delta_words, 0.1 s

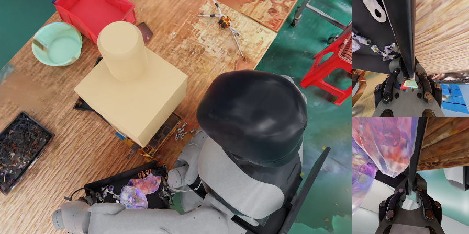R -59 1286 -51, -36 86 -36, 83 47 29, 8. L -410 1273 -53, 0 97 25, -95 8 -31, 8. Camera 1350, 0 97 26, 100 0 0

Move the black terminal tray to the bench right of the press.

R right 14 up 7 away 6 tipnear 1 ccw 5 close 8 L right 14 up 2 near 15 tipaway 1 ccw 4 tipright 2 close 8
